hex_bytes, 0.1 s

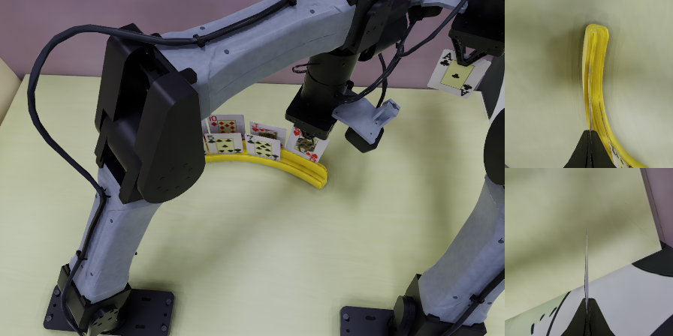R 290 391 377, 12 99 4, 51 -10 86, 1. L 73 490 319, -8 100 -2, -48 -5 -88, 1. Camera 611, -4 89 46, 100 4 0

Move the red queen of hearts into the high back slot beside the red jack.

800800800800800800FFF7E480380E80A8AB80EFEE
